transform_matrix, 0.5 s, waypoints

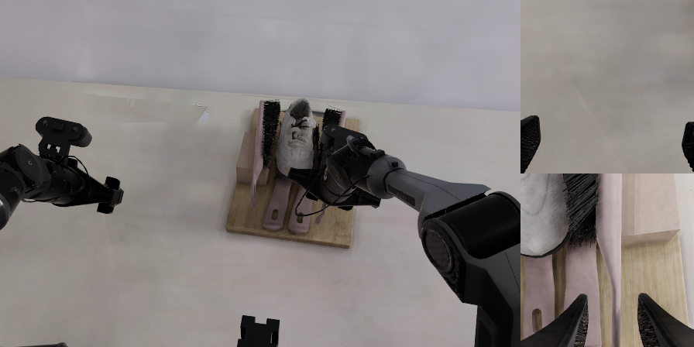R 402 -80 78, 41 13 -90, -11 -97 -19, 33. L 292 314 174, 56 -9 -82, -15 -99 1, 99. Camera -222 -38 885, 63 8 -77, 13 -99 0
right matrix: 0.905 -0.112 0.411 0.402 -0.180 -0.975 0.131 -0.080 0.386 -0.192 -0.902 0.078; gripper: 0.033
left matrix: 0.815 -0.153 0.558 0.292 -0.123 -0.988 -0.092 0.314 0.566 0.007 -0.824 0.174; gripper: 0.099

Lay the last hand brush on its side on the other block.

right matrix: 0.907 -0.077 0.413 0.389 -0.142 -0.982 0.128 -0.097 0.396 -0.174 -0.902 0.131; gripper: 0.036
left gripper: 0.100
